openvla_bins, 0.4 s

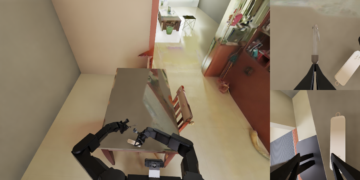R 11 485 1133, -61 73 31, 25 -18 95, 57. L -69 362 1199, 64 26 72, 45 64 -62, 3. Camera 1222, -1 -70 -71

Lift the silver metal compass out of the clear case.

128 128 128 128 128 128 148 128 128 128 128 128 128 0
